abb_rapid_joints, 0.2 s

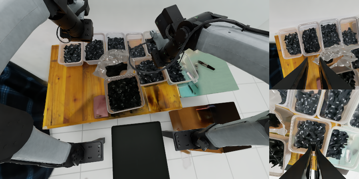R joints 24 100 79 -54 1 5, 348 -115 122, 25 8 -97, 33 -94 0, 11. L joints -11 108 100 -58 -1 -3, 443 185 184, 40 -5 -91, -14 -99 -1, 29. Camera 83 44 548, 32 -9 -94, -10 -99 6
T_ROB_R: MoveAbsJ [24.0,99.9,78.8,-53.8,1.5,4.5], vmax, fine, tool0;
T_ROB_R: g_MoveTo 10.8;
T_ROB_L: MoveAbsJ [-10.8,107.8,100.2,-58.3,-1.4,-2.6], vmax, fine, tool0;
T_ROB_L: g_MoveTo 29.3;

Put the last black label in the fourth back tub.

T_ROB_R: MoveAbsJ [25.5,114.7,98.3,-50.7,3.9,9.0], vmax, fine, tool0;
T_ROB_R: g_MoveTo 0.0;
